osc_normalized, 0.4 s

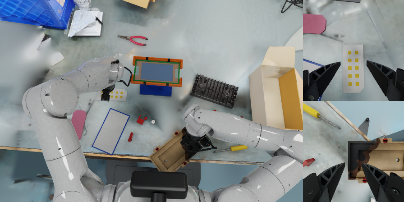R 245 -162 79, -11 -10 -99, -67 74 0, 45. L 461 271 45, 0 25 -97, 100 0 0, 81. Camera 99 18 1038, 31 2 -95, 5 -100 0

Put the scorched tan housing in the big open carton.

[-0.025, -0.014, -0.162, 0.001, 0.003, 0.000, -0.03, 0.000, 0.000, 0.000, 0.000, 0.000, 0.000, -0.83]
